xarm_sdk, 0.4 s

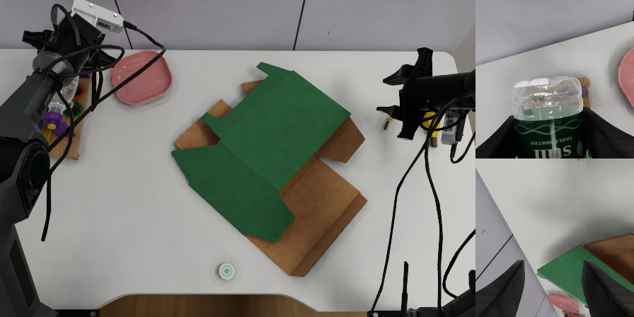R 429 -297 146, 44 37 -82, -90 22 -39, 50. L 529 336 137, 44 42 -80, -2 -88 -47, 55. Camera -5 2 856, 39 -1 -92, 0 -100 1
right.set_servo_cartesian([429.4, -297.2, 146.0, -154.8, 25.4, -92.3])
right.set_gripper_position(399)
left.set_servo_cartesian([528.6, 335.9, 137.1, -149.2, -22.0, -14.1])
left.set_gripper_position(443)

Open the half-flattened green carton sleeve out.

right.set_servo_cartesian([413.5, -285.0, 110.4, -173.3, 36.9, -112.0])
right.set_gripper_position(402)
left.set_servo_cartesian([528.5, 336.0, 137.1, -149.3, -22.0, -14.1])
left.set_gripper_position(120)
